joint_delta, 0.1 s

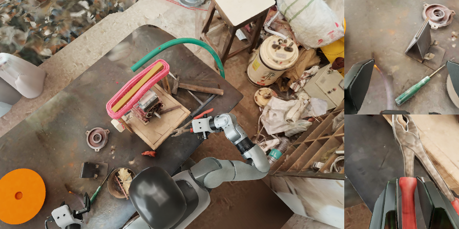R joints 34 -50 -39 -32 24 14 71, 147 -228 81, 39 59 -71, 85 -52 4, 19. L joints -6 48 53 -42 2 86 -82, 223 288 141, 76 -28 -59, -32 -95 3, 82. Camera 66 -58 1008, 20 -15 -97, -64 -77 -1

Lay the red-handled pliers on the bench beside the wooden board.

R510502520472488491502481
